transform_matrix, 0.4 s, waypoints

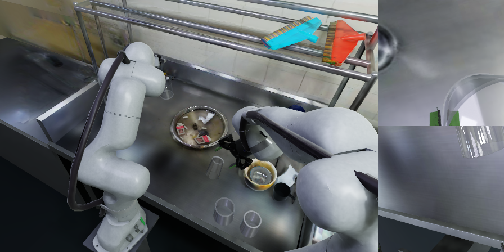R 352 49 201, -4 58 -81, -16 -81 -57, 87. L 729 618 166, 51 -16 -85, -24 -97 4, 7. Camera -274 -129 984, 64 35 -69, 48 -88 0
right matrix: 0.986 -0.160 -0.044 0.352 -0.104 -0.807 0.582 0.049 -0.129 -0.569 -0.812 0.201; gripper: 0.087
left matrix: 0.828 -0.242 0.506 0.729 -0.187 -0.970 -0.158 0.618 0.528 0.036 -0.848 0.166; gripper: 0.007

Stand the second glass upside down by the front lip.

right matrix: 0.990 -0.139 -0.036 0.362 -0.071 -0.693 0.718 0.071 -0.125 -0.708 -0.695 0.218; gripper: 0.088
left matrix: 0.862 -0.250 0.442 0.683 -0.104 -0.939 -0.328 0.565 0.497 0.237 -0.835 0.208; gripper: 0.000
